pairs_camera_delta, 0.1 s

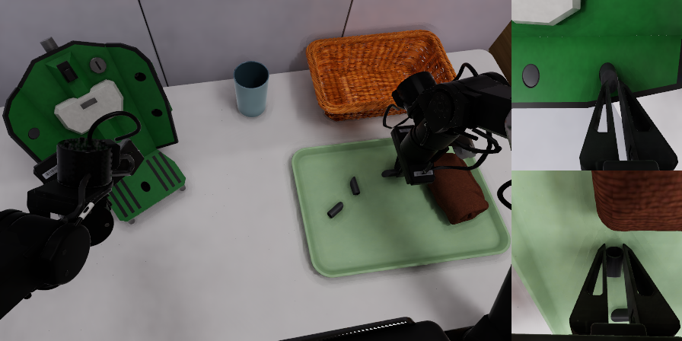R 285 1 728, 0 44 90, 11 89 -44, 13. L -307 6 584, -52 -35 78, 38 72 58, 7. Camera 674, 0 -44 -90

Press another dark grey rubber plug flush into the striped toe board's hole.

R: rotation rx=-0.1 ry=+0.0 rz=+0.0 grip=-9 | L: position x=-4 y=-4 z=+6 rotation rx=+0.5 ry=-0.1 rz=+0.1 grip=-7
